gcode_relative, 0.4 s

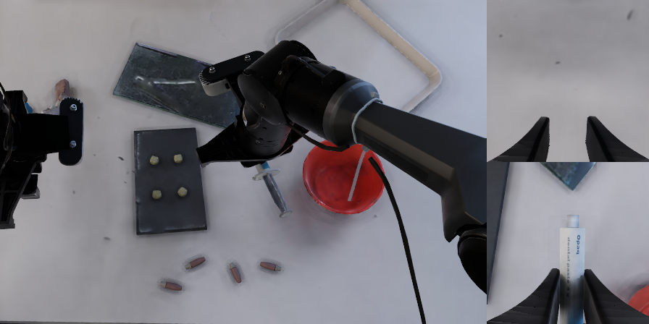R 302 -44 67, 12 1 -99, 39 -92 4, 16. L 247 241 76, 0 -1 -100, -100 -9 0, 28. Camera 4 8 704, 41 -5 -91, 2 -100 6

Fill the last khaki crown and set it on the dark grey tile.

T1 G91 G1 X-10.2 Y0.9 Z-21.4 A-2.5 B-6.0 C-9.8 S0.0
T2 G91 G1 X0.0 Y0.0 Z0.0 A0.0 B0.0 C0.0 S28.1
